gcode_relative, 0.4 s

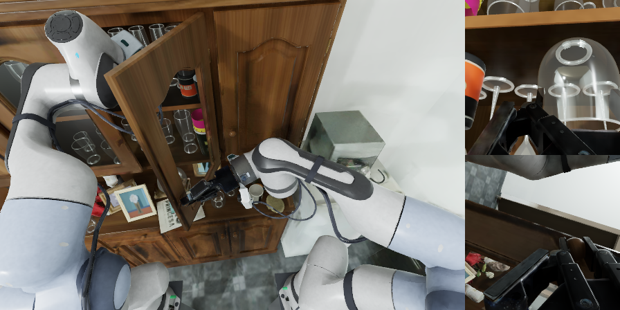R 187 101 523, -34 91 -25, -35 13 93, 22. L 549 249 703, 67 0 -74, 0 100 0, 73. Camera -121 -36 1069, 66 -2 -75, -6 -100 -3

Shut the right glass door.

T1 G91 G1 X2.0 Y-1.7 Z0.2 A0.2 B-0.1 C-0.3 S0.0
T2 G91 G1 X-15.7 Y0.1 Z2.9 A0.0 B-0.1 C0.0 S87.8
